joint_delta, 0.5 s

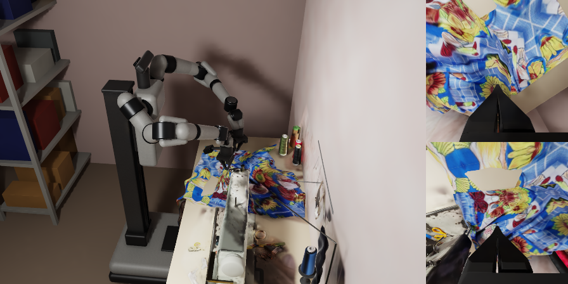R joints 46 141 69 -127 11 -23 -61, 386 -135 126, 5 -1 -100, 26 96 0, 0. L joints -61 36 -70 -102 -25 0 -76, 426 39 115, 0 0 -100, -55 84 0, 0. Camera 472 -1535 1235, -9 82 -56, 99 11 0

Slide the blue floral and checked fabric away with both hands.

R489561457525514493553500 L506480503527487471498500
